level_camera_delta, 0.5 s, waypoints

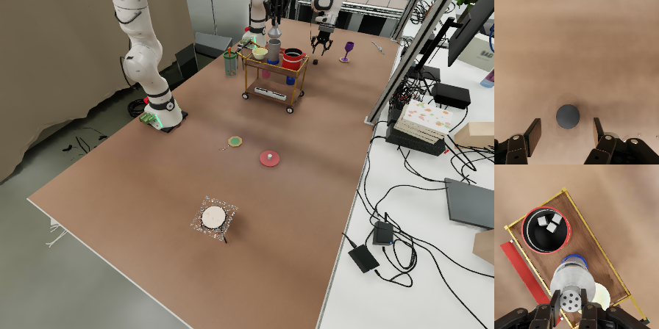R 129 372 1103, 2 100 -2, -86 1 -52, 27. L 494 713 1515, -19 94 -29, -88 -3 47, 62. Camera 780, -1 80 60, 100 1 0

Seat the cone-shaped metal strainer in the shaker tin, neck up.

R503497501501500500473 L499499505499501496501
